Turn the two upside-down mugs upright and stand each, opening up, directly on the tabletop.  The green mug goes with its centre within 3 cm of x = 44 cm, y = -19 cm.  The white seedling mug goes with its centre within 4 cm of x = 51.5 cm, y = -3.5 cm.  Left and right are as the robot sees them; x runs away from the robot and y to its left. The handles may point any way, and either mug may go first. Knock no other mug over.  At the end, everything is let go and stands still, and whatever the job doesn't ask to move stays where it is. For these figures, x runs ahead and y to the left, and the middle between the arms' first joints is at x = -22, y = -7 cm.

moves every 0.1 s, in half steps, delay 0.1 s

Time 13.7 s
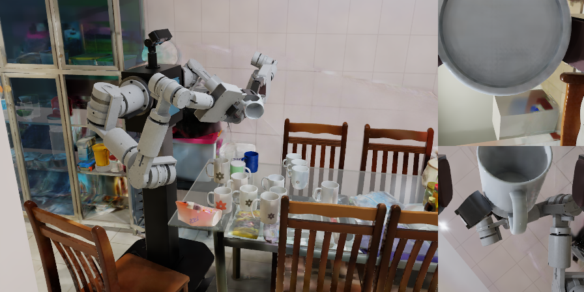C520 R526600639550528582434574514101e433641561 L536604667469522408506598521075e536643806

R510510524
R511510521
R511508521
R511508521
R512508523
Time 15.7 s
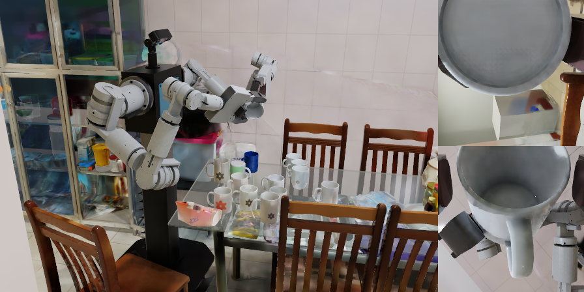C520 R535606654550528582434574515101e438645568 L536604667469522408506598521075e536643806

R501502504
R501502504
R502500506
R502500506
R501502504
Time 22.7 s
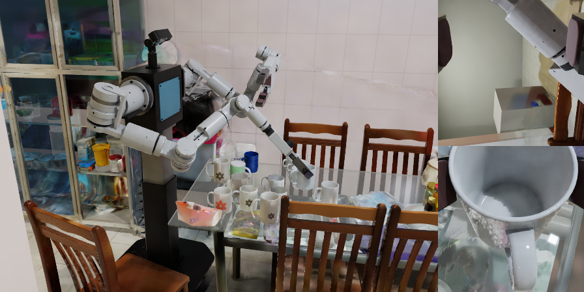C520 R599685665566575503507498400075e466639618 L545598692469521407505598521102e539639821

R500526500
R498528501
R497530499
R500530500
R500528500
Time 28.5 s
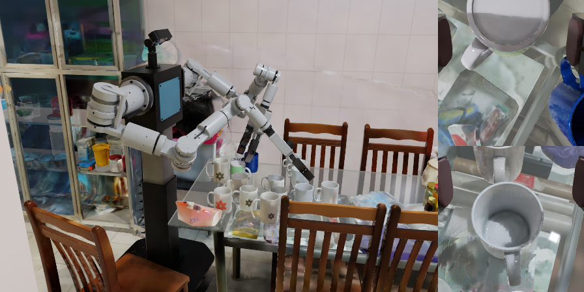C520 R599684665566575503506498400101e467636616 L531697740465594492477500597102e543632813

L482532498e491522503
L496508499
hold
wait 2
L497506499
L496512499
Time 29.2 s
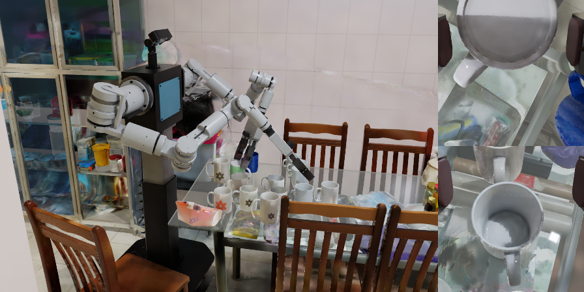C520 R599684665566575503506498400101e467636616 L528701739465593492479500598102e541637813

L493518498
L492522496
L491524497
L491524497
L492518496
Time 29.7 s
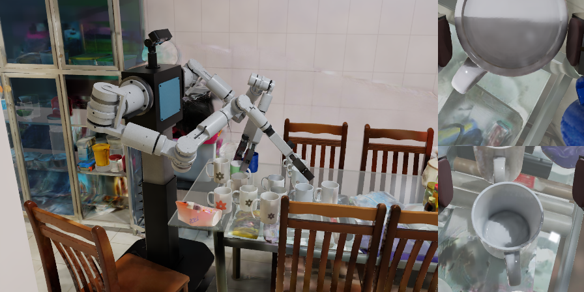C520 R599684665566575503506498400101e467636616 L527706738466594492478500598102e540640813

L493514498
L496508499
hold
L500500500502500499460e504492505
L500500500502500499460e504492505
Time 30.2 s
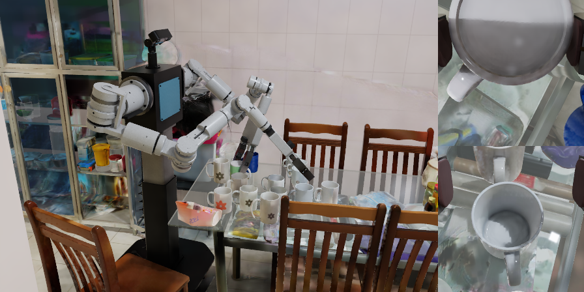C520 R599684665566575503506498400101e467636616 L525709738466594493479500598084e539641814

L501502502500500500460
L500500500500498500460
L500500500500498500460
L500500500500500500460
hold
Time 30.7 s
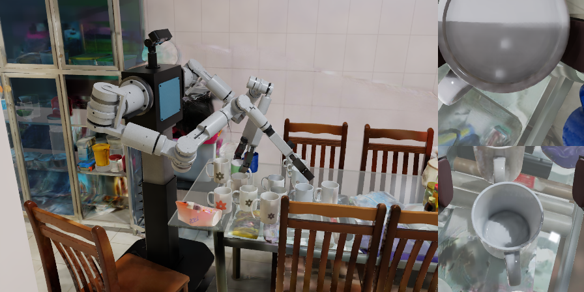C520 R599684665566575503506498400101e467636616 L526709738466594493478499598071e540640814

L500490500
L500482500
L502466499
L502452499
L501434497
L501420497
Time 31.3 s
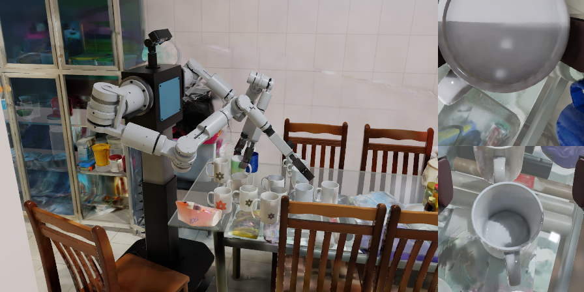C520 R599684665566575503506498400101e467636616 L526701738465594493478499597071e541636813

L503410497
L501408497
L501422497
L504438499
L502468499
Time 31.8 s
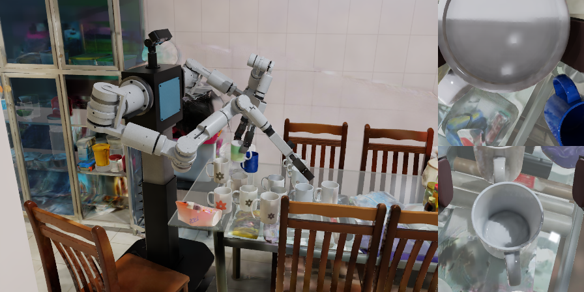C520 R599684665566575503506498400101e467636616 L526680738465594493478499598071e545624809

L502490499
hold
hold
R496494499504502501500e499500492
R484480497520506504500e493506473
R470456491540512506500e485514448
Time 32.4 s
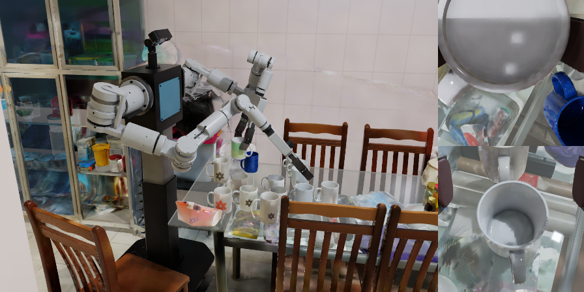C520 R598683666565575506506502400101e466636614 L526677738466594492478500598071e546621808

R461420479556516504500e475522424
R452382463566518501500e463524409
R440348442567520499500e454526401
R428324423565520493500e446524402
R419316409559516489500e441524406
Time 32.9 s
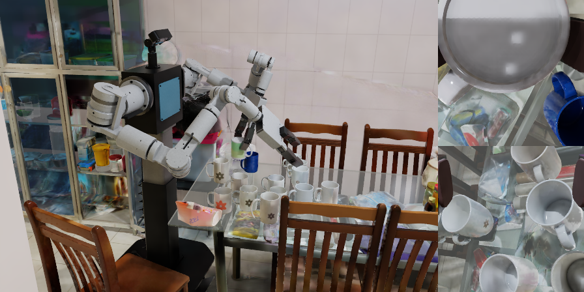C520 R585654658567565535491554416101e459641595 L526677738466594492478500598071e546621808

R410326401548514486500e440520417
R413348409538512487500e448514433
R426386430526508489500e458510449
R454432456514504491500e473508469
R481476481505502496500e486506490
